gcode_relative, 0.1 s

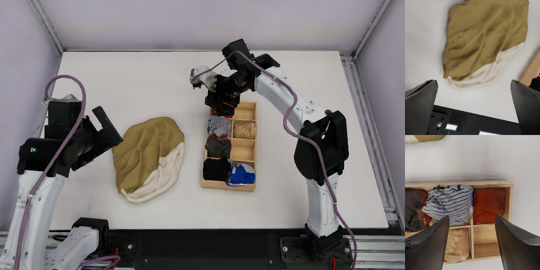R 401 -30 139, 16 55 -82, 99 -9 13, 53. L 214 278 220, 64 3 -77, 43 -84 32, 86. Camera -171 13 947, 50 1 -87, 2 -100 0

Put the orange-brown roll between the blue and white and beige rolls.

T1 G91 G1 X6.4 Y-0.5 Z-4.0 A-0.2 B0.2 C0.0 S52.3
T2 G91 G1 X0.0 Y0.0 Z0.0 A0.0 B0.0 C0.0 S87.2
